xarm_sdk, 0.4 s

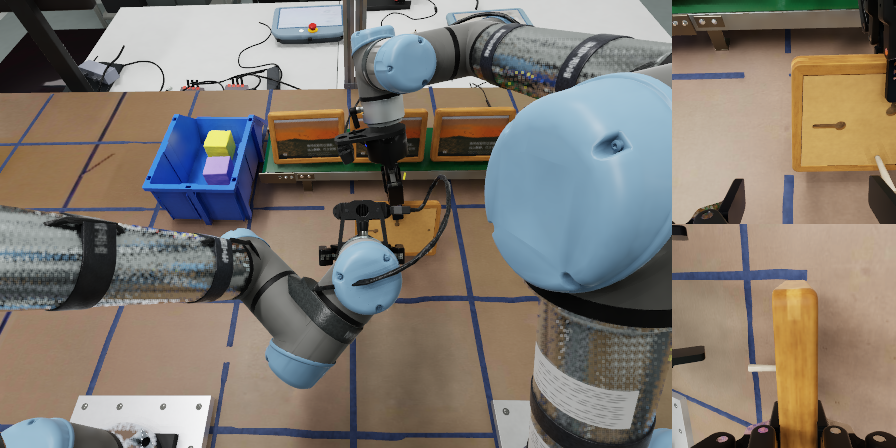R 455 -96 124, -47 -18 -86, 88 1 -48, 22. L 368 -21 122, 61 1 -79, 1 -100 0, 84. Camera 3 -7 746, 56 4 -83, 2 -100 -4
right.set_servo_cartesian([454.6, -95.7, 123.5, -150.7, 8.7, 95.5])
right.set_gripper_position(217)
left.set_servo_cartesian([367.9, -20.5, 121.8, 180.0, -37.8, 0.8])
left.set_gripper_position(820)

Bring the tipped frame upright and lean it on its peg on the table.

right.set_servo_cartesian([429.4, -95.8, 139.9, -184.0, 10.0, 90.1])
right.set_gripper_position(2)
left.set_servo_cartesian([354.4, 147.1, 122.6, 180.0, -28.3, 0.3])
left.set_gripper_position(849)
